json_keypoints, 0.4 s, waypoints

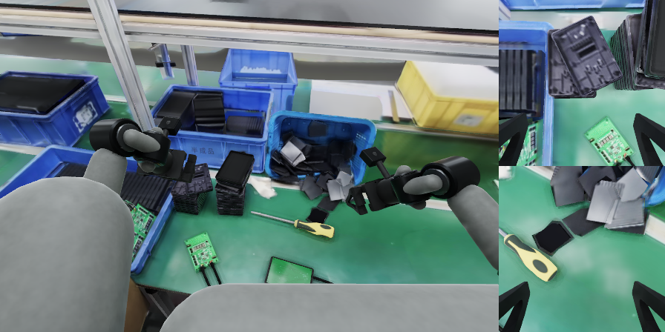R 460 -243 169, 47 17 -86, 34 -94 0, 89. L 499 250 228, 49 -9 -87, -18 -98 0, 89. Base. Camera 62 60 694, 70 0 -71, 0 -100 0
{"right": {"points": [403.6, -263.7, 273.2, 441.6, -191.8, 169.4, 479.0, -294.6, 169.5]}, "left": {"points": [440.1, 261.3, 331.6, 489.2, 196.4, 227.8, 508.6, 303.9, 227.3]}, "base": [0.0, 0.0, 0.000]}

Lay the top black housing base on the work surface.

{"right": {"points": [403.7, -263.8, 273.3, 441.7, -192.0, 169.4, 479.1, -294.8, 169.6]}, "left": {"points": [440.2, 261.3, 331.8, 489.3, 196.4, 228.1, 508.8, 303.9, 227.5]}, "base": [18.1, 7.5, -0.007]}
